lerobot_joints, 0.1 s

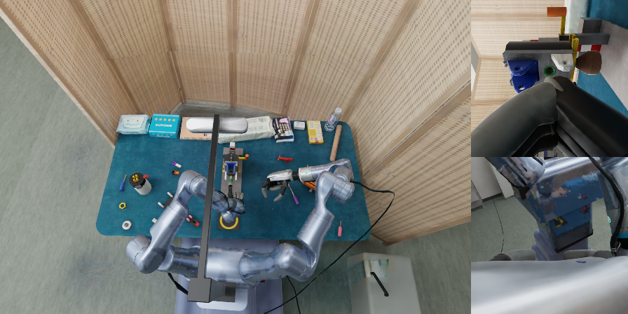R joints 70 -60 -30 -56 -131 91 98, 272 -180 272, -87 35 -34, 43 88 -20, 31, tips -10 101 120, -23 124 146, -29 85 92, -45 83 82, -60 78 70. L joints -123 -98 -8 -90 110 -47 49, 381 -1 137, 97 25 -2, -2 0 -100, 15, tips -3 95 110, 16 110 141, 19 65 66, 34 65 59, 50 71 53. Camera -83 -48 1322, 46 2 -89, 5 -100 0
{"right_j1.pos": 70.4, "right_j2.pos": -60.3, "right_j3.pos": -30.3, "right_j4.pos": -56.3, "right_j5.pos": -130.6, "right_j6.pos": 91.3, "right_j7.pos": 98.0, "right_grip.pos": 32, "right_thumb_x.pos": -9.8, "right_thumb_y.pos": 101.0, "right_thumb_z.pos": 119.9, "right_index_x.pos": -22.7, "right_index_y.pos": 123.6, "right_index_z.pos": 145.6, "right_middle_x.pos": -29.5, "right_middle_y.pos": 84.8, "right_middle_z.pos": 92.0, "right_ring_x.pos": -45.0, "right_ring_y.pos": 82.8, "right_ring_z.pos": 82.1, "right_little_x.pos": -60.0, "right_little_y.pos": 78.1, "right_little_z.pos": 70.3, "left_j1.pos": -123.4, "left_j2.pos": -97.6, "left_j3.pos": -7.5, "left_j4.pos": -90.2, "left_j5.pos": 110.5, "left_j6.pos": -47.2, "left_j7.pos": 49.0, "left_grip.pos": 16, "left_thumb_x.pos": -3.1, "left_thumb_y.pos": 95.3, "left_thumb_z.pos": 109.8, "left_index_x.pos": 16.4, "left_index_y.pos": 109.5, "left_index_z.pos": 140.7, "left_middle_x.pos": 18.7, "left_middle_y.pos": 65.1, "left_middle_z.pos": 66.1, "left_ring_x.pos": 33.8, "left_ring_y.pos": 65.4, "left_ring_z.pos": 59.1, "left_little_x.pos": 49.9, "left_little_y.pos": 71.2, "left_little_z.pos": 53.2}

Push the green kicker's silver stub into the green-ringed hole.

{"right_j1.pos": 70.4, "right_j2.pos": -60.3, "right_j3.pos": -30.3, "right_j4.pos": -56.3, "right_j5.pos": -130.6, "right_j6.pos": 91.3, "right_j7.pos": 98.0, "right_grip.pos": 39, "right_thumb_x.pos": -9.7, "right_thumb_y.pos": 101.3, "right_thumb_z.pos": 119.3, "right_index_x.pos": -22.7, "right_index_y.pos": 122.8, "right_index_z.pos": 145.4, "right_middle_x.pos": -29.5, "right_middle_y.pos": 84.8, "right_middle_z.pos": 92.0, "right_ring_x.pos": -45.0, "right_ring_y.pos": 82.8, "right_ring_z.pos": 82.1, "right_little_x.pos": -60.1, "right_little_y.pos": 78.1, "right_little_z.pos": 70.3, "left_j1.pos": -123.4, "left_j2.pos": -98.1, "left_j3.pos": -6.4, "left_j4.pos": -88.6, "left_j5.pos": 110.7, "left_j6.pos": -46.5, "left_j7.pos": 48.8, "left_grip.pos": 0, "left_thumb_x.pos": -3.1, "left_thumb_y.pos": 95.3, "left_thumb_z.pos": 109.9, "left_index_x.pos": 16.4, "left_index_y.pos": 109.4, "left_index_z.pos": 140.6, "left_middle_x.pos": 18.6, "left_middle_y.pos": 65.1, "left_middle_z.pos": 66.1, "left_ring_x.pos": 33.8, "left_ring_y.pos": 65.4, "left_ring_z.pos": 59.1, "left_little_x.pos": 49.9, "left_little_y.pos": 71.3, "left_little_z.pos": 53.2}
